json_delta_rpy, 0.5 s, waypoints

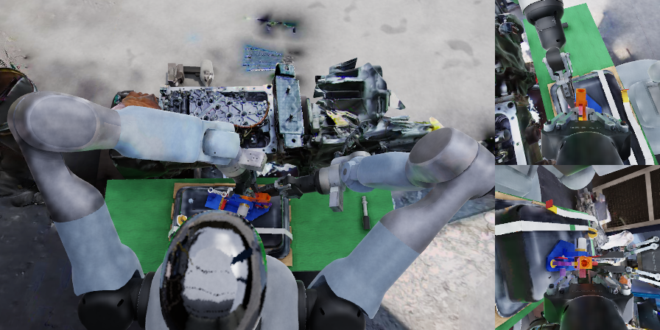R 333 -73 656, -5 88 -48, 12 48 87, 20. L 317 -53 681, -8 -31 -95, -97 25 0, 15. Camera -28 -38 1726, 38 1 -92, 6 -100 1

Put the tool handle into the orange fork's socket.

{"right": {"position": {"x": 0.6, "y": -33.0, "z": 5.8}, "rotation": {"roll": 0.0, "pitch": 0.0, "yaw": -0.6}}, "left": {"position": {"x": 10.9, "y": 11.4, "z": 46.4}, "rotation": {"roll": -8.0, "pitch": -6.1, "yaw": -3.4}, "grip": 0.14}}
